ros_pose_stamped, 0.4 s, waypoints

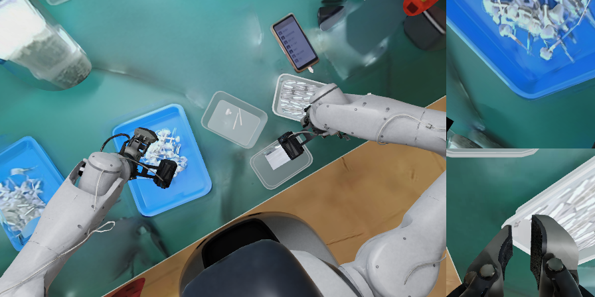R 306 -352 83, -1 0 -100, 99 10 -1, 14. L 454 97 121, 16 -34 -93, -58 73 -36, 120. Camera 260 -40 1360, 8 -5 -100, -48 -88 0
right_pose: {position: {x: 0.3057, y: -0.3515, z: 0.0832}, orientation: {x: -0.670, y: -0.742, z: 0.003, w: 0.005}}
right_gripper: {position: 0.0140}
left_pose: {position: {x: 0.4536, y: 0.0974, z: 0.1205}, orientation: {x: -0.315, y: 0.930, z: -0.189, w: 0.021}}
left_gripper: {position: 0.1203}

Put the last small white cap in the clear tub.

right_pose: {position: {x: 0.3387, y: -0.2979, z: 0.0931}, orientation: {x: -0.668, y: -0.744, z: 0.002, w: 0.002}}
right_gripper: {position: 0.0000}
left_pose: {position: {x: 0.4536, y: 0.1547, z: 0.1232}, orientation: {x: -0.316, y: 0.930, z: -0.187, w: 0.022}}
left_gripper: {position: 0.1206}
